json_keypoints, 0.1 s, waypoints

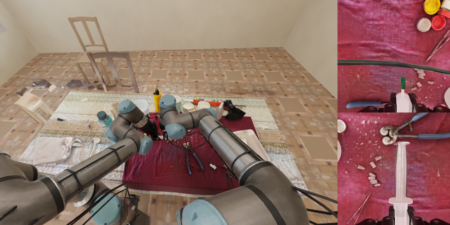R 371 14 163, 0 8 -100, -100 0 0, 19. L 371 56 162, 0 -43 -90, 100 0 0, 20. Camera -78 -31 929, 64 3 -77, 1 -100 -3
{"right": {"points": [371.0, 4.2, 282.7, 390.0, 14.1, 163.0, 351.1, 14.3, 163.1]}, "left": {"points": [371.0, 107.4, 270.2, 390.3, 56.0, 161.7, 350.8, 56.0, 161.9]}}

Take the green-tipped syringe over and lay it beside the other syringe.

{"right": {"points": [371.1, 4.4, 282.7, 403.6, 14.4, 163.0, 337.7, 14.3, 163.2]}, "left": {"points": [371.1, 107.5, 270.3, 380.8, 56.1, 161.8, 360.6, 56.1, 161.9]}}
